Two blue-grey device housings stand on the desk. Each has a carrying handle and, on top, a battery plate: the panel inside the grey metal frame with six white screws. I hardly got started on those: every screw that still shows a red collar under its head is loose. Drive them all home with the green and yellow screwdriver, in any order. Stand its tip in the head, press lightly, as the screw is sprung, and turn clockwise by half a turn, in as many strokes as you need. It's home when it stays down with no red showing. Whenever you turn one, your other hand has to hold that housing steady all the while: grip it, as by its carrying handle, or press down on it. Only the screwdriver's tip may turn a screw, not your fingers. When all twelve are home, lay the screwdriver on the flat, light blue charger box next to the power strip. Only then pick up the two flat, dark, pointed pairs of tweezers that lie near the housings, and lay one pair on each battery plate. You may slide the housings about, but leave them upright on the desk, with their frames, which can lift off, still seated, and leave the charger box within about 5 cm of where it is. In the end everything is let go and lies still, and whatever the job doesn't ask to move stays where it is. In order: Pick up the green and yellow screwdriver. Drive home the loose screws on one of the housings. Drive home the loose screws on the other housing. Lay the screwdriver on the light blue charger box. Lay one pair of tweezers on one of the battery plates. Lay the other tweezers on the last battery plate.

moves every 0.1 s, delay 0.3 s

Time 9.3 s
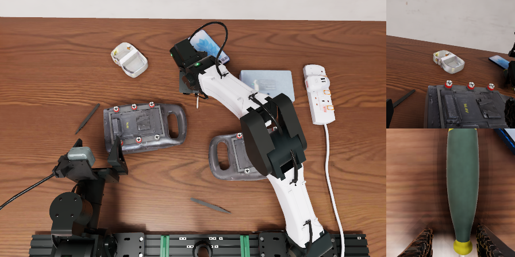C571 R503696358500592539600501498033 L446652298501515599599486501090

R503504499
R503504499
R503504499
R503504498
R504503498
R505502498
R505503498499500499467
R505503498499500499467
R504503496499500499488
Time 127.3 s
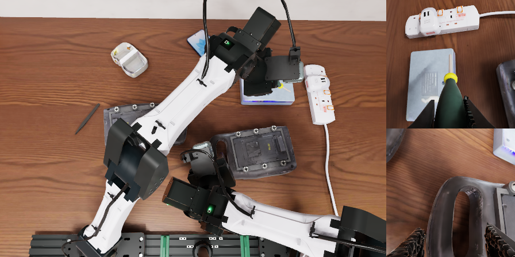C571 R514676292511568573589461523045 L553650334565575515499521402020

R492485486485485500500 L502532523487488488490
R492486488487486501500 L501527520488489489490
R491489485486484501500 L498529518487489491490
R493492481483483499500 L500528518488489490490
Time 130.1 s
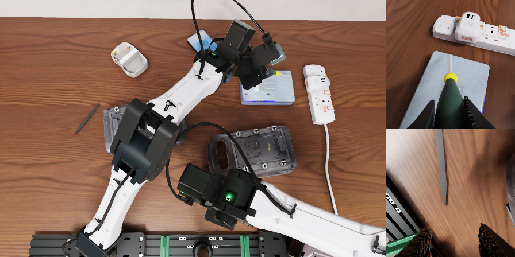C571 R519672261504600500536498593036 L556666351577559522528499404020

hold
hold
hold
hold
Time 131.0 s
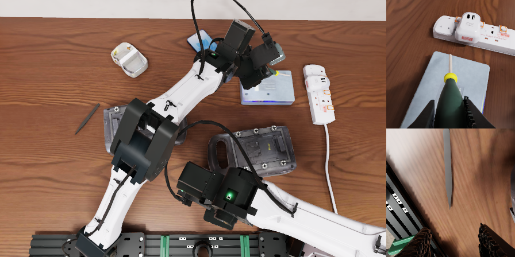C571 R518671260502600498534502594036 L556666352578558523528500404020

L488538492497501502500
L489535493
L489537493
L490539492497500503500
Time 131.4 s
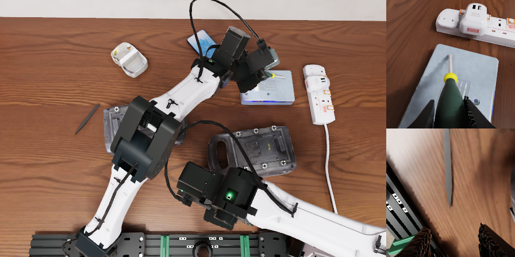C571 R518671260502600498534502594036 L555673353578557523529500404020

L490541492497500504500
L492540492497500505500
L492540492496500505500
L493535492496500505500
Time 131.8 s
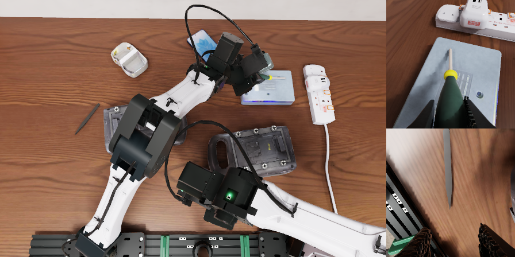C571 R518671260502600498534502594036 L553676353580555523527501404020

L494531492497499505500
L495526492497499504500
L495524493497500504500
L496522494498500504521
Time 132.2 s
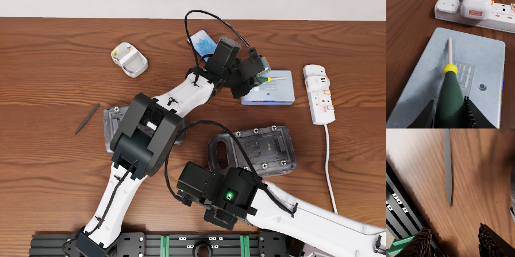C571 R518671260502600498534502594036 L552681352580556523527500404020

L496521494498500504521
L496517495498500503512
L499506498
L500502498
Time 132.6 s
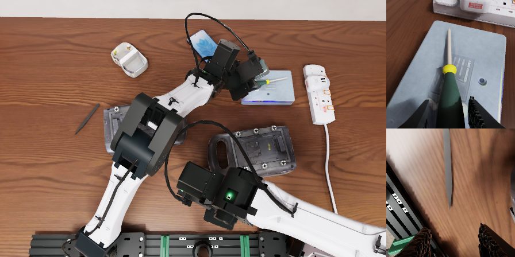C571 R518671260502600498534502594036 L552683352580556522527499404029

L500502499
L498494498
L495486497
L491468496
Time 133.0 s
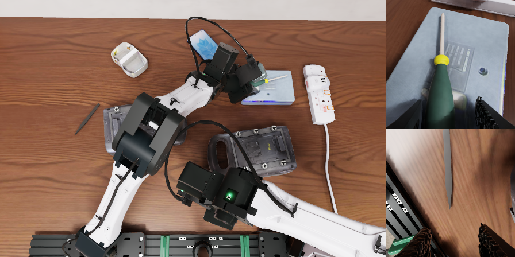C571 R518671260502600498534502594036 L551687351578558521527499404040

L488450496
L480441498501497500500
L475432503503495500500
L463426503503492501500
L455425502503490502500
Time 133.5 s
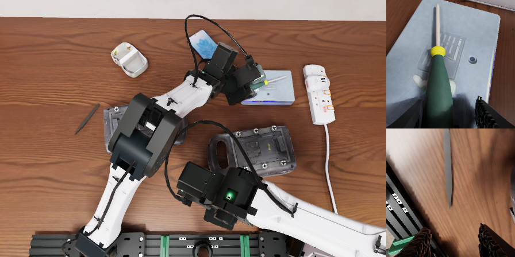C571 R518671260502600498534502594036 L548685347575563518528494404041

L453439501503491502500
L455454500504492502500
L456468498503493502500
L456475496501493503500
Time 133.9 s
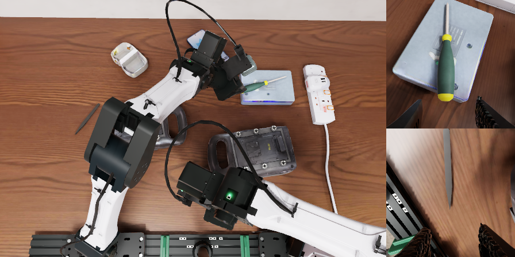C571 R518671260502600498534502594036 L535672346569569520536491407041

L456474496502493503500
L457470497503493502500
L457469497503494502496
L457471497503494502500
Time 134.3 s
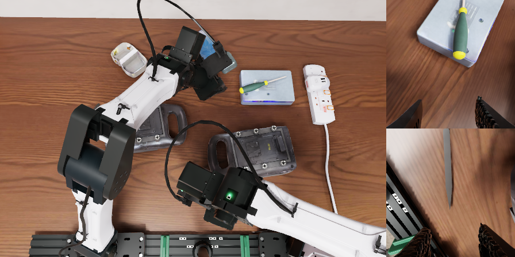C571 R518671260502600498534502594036 L520670343563575523545490411041

L457473497503494502500
L457475496503494503500
L457475496503494503500
L457475496503494503500
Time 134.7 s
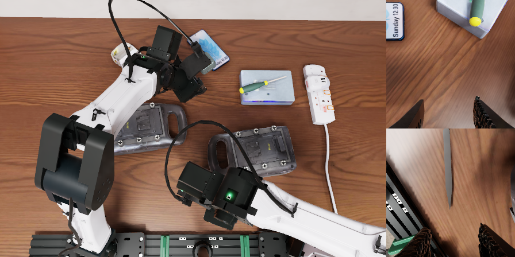C571 R518671260502600498534502594036 L505669341556579524552489415038

L457475496503494503500
L457476497504494504500
L457477496504495504500
L457478496503495504500
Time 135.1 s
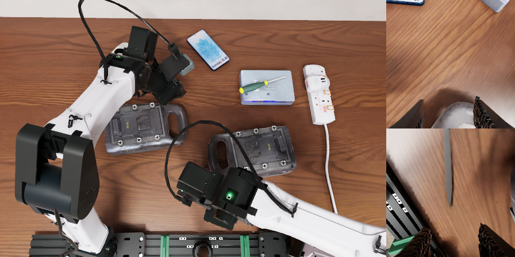C571 R518671260502600498534502594036 L493668339550583524559488420038

L456478496503495504500
L457479496503495504500
L457479495503495505500
L457479495503495505500
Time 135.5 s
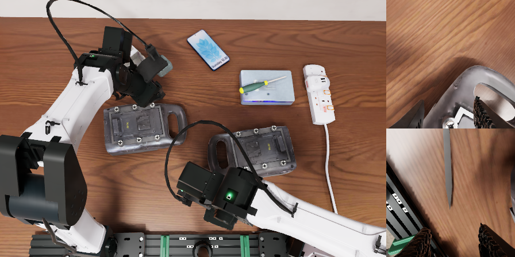C571 R518671260502600498534502594036 L476668336543587524566488426038

L456480496503495505500
L456479497504494505495
L456478497504495506495
L456477498504495506500
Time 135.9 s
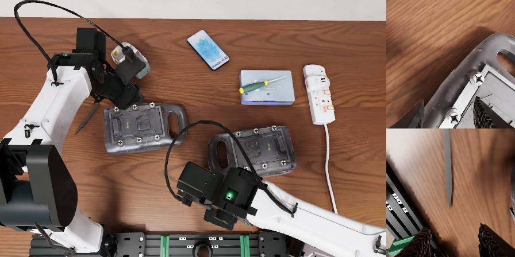C571 R518671260502600498534502594036 L461668333536591522572488431038

L456477499505495506500
L455476502506495507500
L454476503506495507500
L458482504505495507500
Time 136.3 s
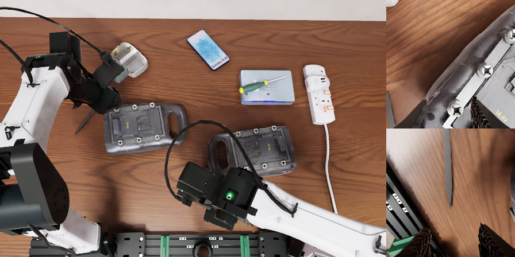C571 R518671260502600498534502594036 L447669329529594519577488438033

L464488505505496507500
L471493505504497506500
L476496504503497505500
L481497505503497504500
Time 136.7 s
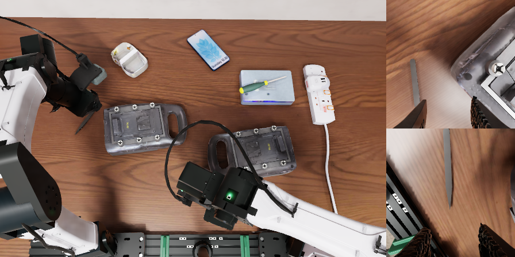C571 R518671260502600498534502594036 L433668326522596519582492443033

L484498505503498503500
L487499504502498502500
L488500504502498502500
L489500504502498502500
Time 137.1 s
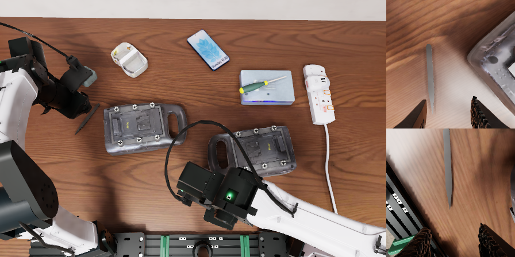C571 R518671260502600498534502594036 L427670326518597519584495446033

L490499503502498502500
L490500502
L490500502
L493498503
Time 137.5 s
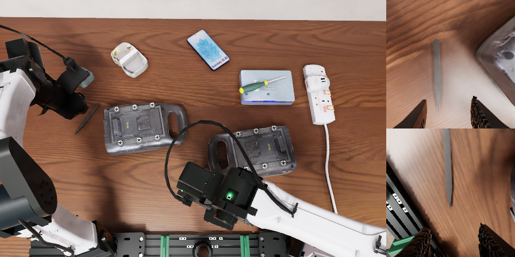C571 R518671260502600498534502594036 L424671326515597519585497447033

L495496503
L497495504
L497495504
L497495504
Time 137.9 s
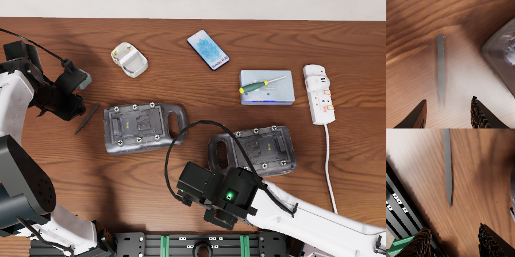C571 R518671260502600498534502594036 L422673325514597518585497448033

L497495504
L498495504
L499495503
L500495503
L500495503
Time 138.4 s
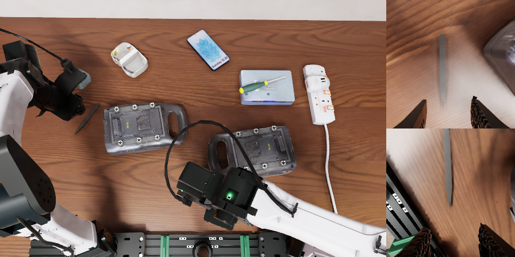C571 R518671260502600498534502594036 L421673326514597519586498448033

L500495503
L500495503
L500495503
L500495503
L500495503
L500496503
L500496502
L500497502
L500497501
L499497501
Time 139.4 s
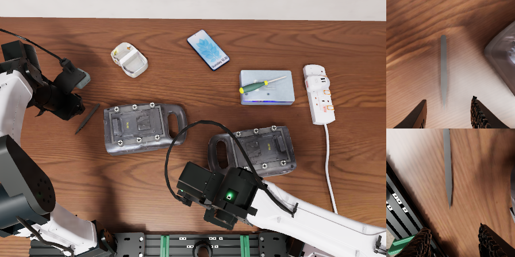C571 R518671260502600498534502594036 L421673326514597520586498448033

L500498500
hold
hold
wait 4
R496513500500500500495 L498513499497499502500
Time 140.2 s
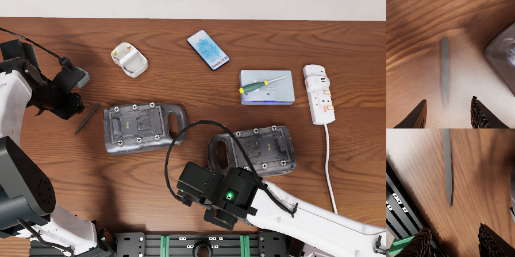C571 R518671260502600498534502594036 L421672326514597521586499448033

R492525501500500500495 L496526499494498503500
R490537501500500500495 L495541496491498504495
R490541500 L495554492487497504495
R493539498499500497500 L497559486484497504500
R496533497499500497500 L499554484486497503500
R498528497 L501546486489497502500
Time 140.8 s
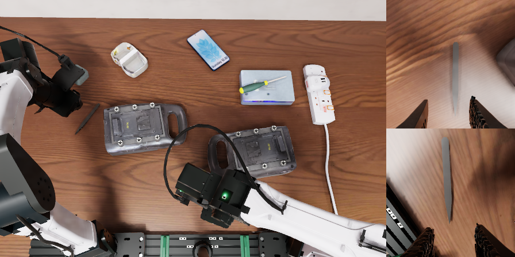C571 R515679261500600499535501594030 L419674330510597524586503449030

R499524497 L503540486490498501500
R499521497 L505538486490498500500
R499518497 L505535486491499500500
R499515497 L506533486491499500500
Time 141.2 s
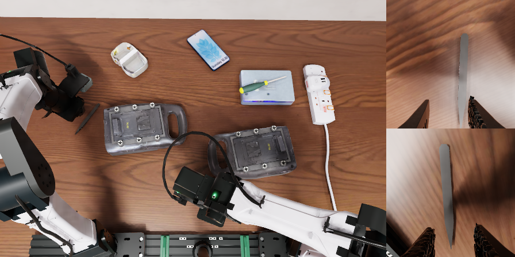C571 R514688261501600498536502593029 L417685329507598519587503450029

R498514497 L506531485491499500500
R498514497 L506531485491499500500
R499515497 L506531485491499500500
R499514497 L506531485491499499500
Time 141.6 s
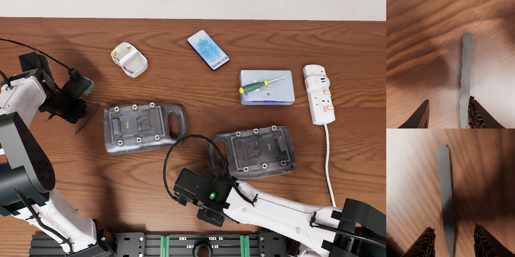C571 R514692261501600498536502593029 L417689329507598518587503450029

R499511497 L506528485491499499500
R499508497 L506525485491499499500
R498506497 L506522485492499500500
R498506497 L505522486492499500500
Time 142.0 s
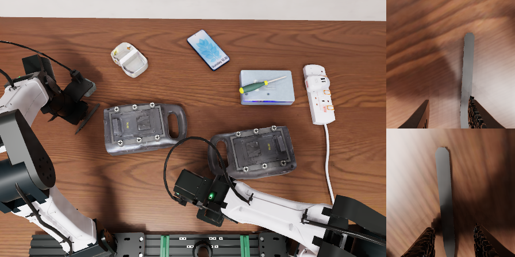C571 R514695261501600498536502593029 L417692329507598517587503450029

R499504498 L505522485492499500500
R499503499 L505521486492499500500
R499503499 L505518488493499500500
R500503499 L503510493496499500500
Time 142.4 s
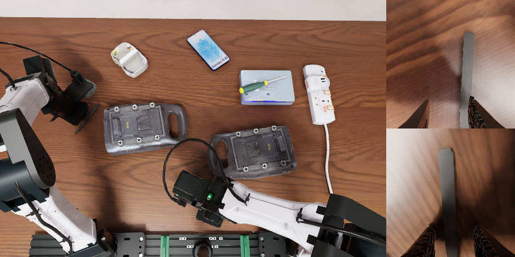C571 R514696261502600498535501594029 L417693329507598517587502450029

R500503499 L502507495
R500503499 L502507495
R500503499 L502507495
R500503499499500500494 L502507495497499499494
